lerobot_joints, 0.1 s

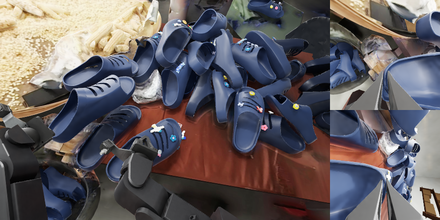R joints -46 -5 59 -62 21 -3 74, 597 35 149, 83 -25 -50, 37 -42 83, 8. L joints 47 -6 15 55 10 18 -68, 652 329 136, 56 -1 -83, 48 -81 34, 10. Camera 407 60 645, 50 -17 -85, -13 -98 12
{"right_j1.pos": -46.2, "right_j2.pos": -4.7, "right_j3.pos": 58.8, "right_j4.pos": -62.5, "right_j5.pos": 20.6, "right_j6.pos": -3.3, "right_j7.pos": 73.8, "right_grip.pos": 8, "left_j1.pos": 46.8, "left_j2.pos": -5.7, "left_j3.pos": 14.7, "left_j4.pos": 55.3, "left_j5.pos": 9.9, "left_j6.pos": 17.9, "left_j7.pos": -68.2, "left_grip.pos": 10}

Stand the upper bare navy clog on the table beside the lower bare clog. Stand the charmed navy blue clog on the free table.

{"right_j1.pos": -45.4, "right_j2.pos": -0.9, "right_j3.pos": 58.8, "right_j4.pos": -67.6, "right_j5.pos": 19.1, "right_j6.pos": -0.5, "right_j7.pos": 73.0, "right_grip.pos": 0, "left_j1.pos": 42.9, "left_j2.pos": -3.2, "left_j3.pos": 13.6, "left_j4.pos": 63.0, "left_j5.pos": 7.7, "left_j6.pos": 20.4, "left_j7.pos": -69.2, "left_grip.pos": 0}
